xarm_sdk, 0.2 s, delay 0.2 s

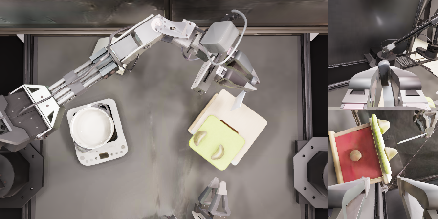R -18 -136 109, 99 -17 0, -5 -26 96, 38. L 224 -176 276, -51 -86 -10, -86 49 15, 11. Camera 148 0 814, 4 1 -100, 0 -100 -1
right.set_servo_cartesian([-17.5, -136.2, 108.7, 89.8, -15.6, 80.4])
right.set_gripper_position(493)
left.set_servo_cartesian([224.5, -175.6, 276.4, 124.4, -79.6, -64.7])
left.set_gripper_position(148)

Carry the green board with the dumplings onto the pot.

right.set_servo_cartesian([-24.6, -145.2, 116.9, 89.6, -1.8, 89.9])
right.set_gripper_position(479)
left.set_servo_cartesian([224.4, -175.6, 276.4, 124.5, -79.6, -64.8])
left.set_gripper_position(0)
